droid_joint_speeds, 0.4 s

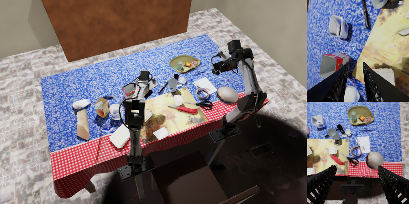R joints -14 76 100 -85 -7 -12, 271 -355 324, 48 1 -88, 0 -100 -1, 94. L joints -28 111 90 -38 -1 43, 432 81 130, 45 -23 -87, -86 -37 -35, 34. Camera -420 383 1233, 55 -23 -80, -39 -92 0

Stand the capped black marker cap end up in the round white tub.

[0.00, 0.00, 0.00, 0.00, 0.00, 0.00, 0.00, -0.11, 0.16, -0.27, 0.73, 0.15, -0.37, 0.64]
